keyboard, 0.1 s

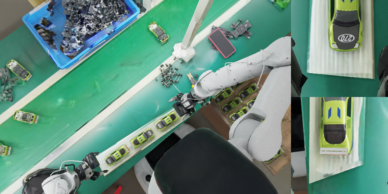R 162 1087 101, -55 70 -45, -56 9 82, 112. L -222 1090 -160, 64 69 34, 57 -12 -81, 85. Camera 1168, 0 99 16, 100 0 0

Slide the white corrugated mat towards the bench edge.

R> a10 f8 s5 k1 L> d1 f8 w8 k1 l2 z27
